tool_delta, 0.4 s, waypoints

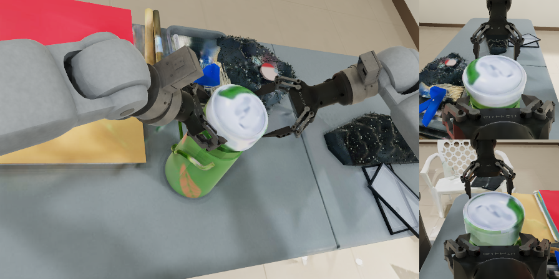R 335 532 385, -79 57 -22, -27 0 96, 92. L 245 530 354, 76 57 31, 38 0 -93, 97. Camera 811, 35 81 47, 92 -40 0

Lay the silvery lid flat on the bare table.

R531467513498500501494 L497529465497500502489
